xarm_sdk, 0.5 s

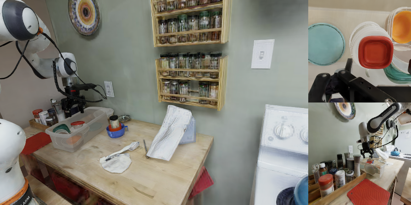R 447 299 138, -18 -12 -98, -97 -16 19, 88. Camera -72 -591 524, 78 52 -35, 52 -85 -8
arm.set_servo_cartesian([447.1, 299.4, 137.6, 168.8, -4.9, -79.6])
arm.set_gripper_position(848)

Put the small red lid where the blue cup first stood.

arm.set_servo_cartesian([440.4, 294.8, 96.8, 168.6, -4.5, -79.1])
arm.set_gripper_position(850)
